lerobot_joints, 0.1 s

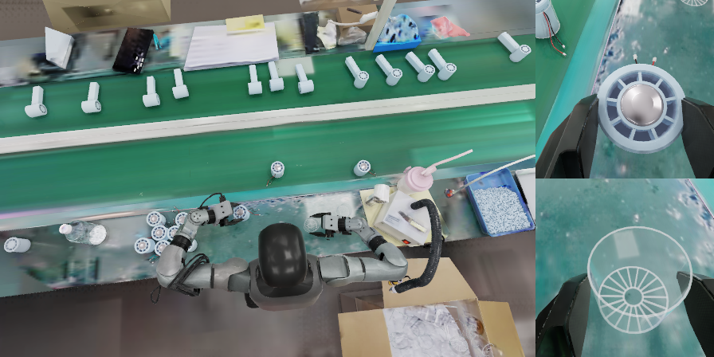R joints 1 -78 28 -10 37 -26 47, 159 -134 55, 13 85 -50, 99 -15 1, 55. L joints -55 105 -70 -17 -66 -13 -50, 216 136 120, 15 -83 -54, -98 -20 2, 47. Camera 25 45 1111, 30 -2 -95, -8 -100 0
{"right_j1.pos": 0.5, "right_j2.pos": -78.5, "right_j3.pos": 27.6, "right_j4.pos": -10.3, "right_j5.pos": 36.8, "right_j6.pos": -26.4, "right_j7.pos": 47.2, "right_grip.pos": 67, "left_j1.pos": -54.5, "left_j2.pos": 105.1, "left_j3.pos": -70.3, "left_j4.pos": -17.3, "left_j5.pos": -65.9, "left_j6.pos": -13.1, "left_j7.pos": -50.0, "left_grip.pos": 58}

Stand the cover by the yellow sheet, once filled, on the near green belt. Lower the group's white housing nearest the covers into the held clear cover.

{"right_j1.pos": -9.8, "right_j2.pos": -73.6, "right_j3.pos": 31.4, "right_j4.pos": -15.1, "right_j5.pos": 34.6, "right_j6.pos": -14.8, "right_j7.pos": 48.1, "right_grip.pos": 52, "left_j1.pos": -54.7, "left_j2.pos": 104.4, "left_j3.pos": -69.4, "left_j4.pos": -24.0, "left_j5.pos": -67.0, "left_j6.pos": -10.5, "left_j7.pos": -44.8, "left_grip.pos": 41}
